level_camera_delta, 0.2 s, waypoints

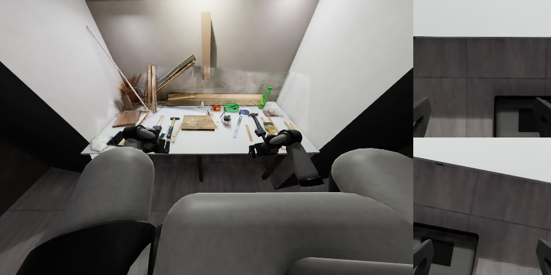R 288 535 398, -8 92 39, 98 0 19, 89. L -263 520 406, -1 93 38, 100 1 1, 89. Base. Camera 665, 0 72 70, 100 0 0

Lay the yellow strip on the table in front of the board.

R496498503499499500500 L502502501500500500500 B500500500
